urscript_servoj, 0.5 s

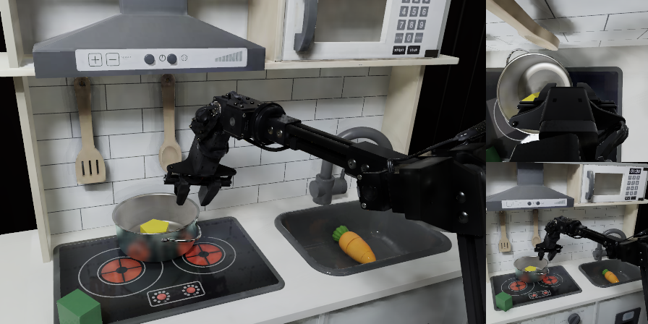R joints 12 21 -20 4 64 16, 435 105 72, 41 15 -90, -4 -98 -18, 26. Camera -99 289 356, 83 -41 -38, -42 -90 4
servoj([0.2178, 0.3589, -0.3454, 0.0613, 1.1176, 0.2825])
rq_move(129)

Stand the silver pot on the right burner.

servoj([0.2349, 0.3418, -0.1697, 0.0373, 0.9192, 0.2929])
rq_move(130)
